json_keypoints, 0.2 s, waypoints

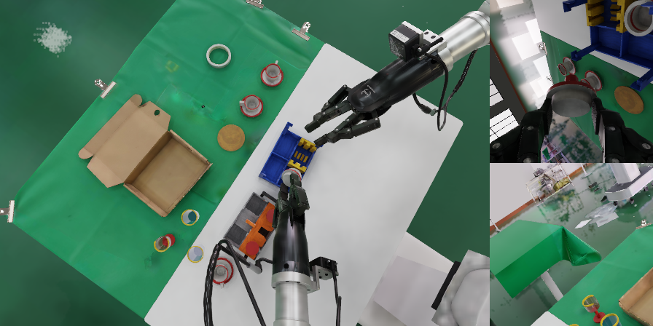R 351 -116 383, 38 85 -37, 70 -52 -48, 36. L 332 -17 257, 37 -74 -56, 9 63 -77, 40. Camera 402 84 886, 8 -13 -99, -83 -55 0
{"right": {"points": [305.5, -217.9, 427.1, 331.8, -101.4, 396.8, 371.0, -130.7, 369.8]}, "left": {"points": [287.9, 71.9, 324.3, 334.4, 2.0, 233.5, 329.2, -35.8, 279.6]}}

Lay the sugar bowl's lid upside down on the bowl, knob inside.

{"right": {"points": [305.6, -217.9, 427.1, 331.9, -101.4, 396.9, 371.2, -130.6, 369.9]}, "left": {"points": [282.7, 55.2, 315.4, 331.0, -12.6, 225.9, 321.4, -45.2, 257.5]}}
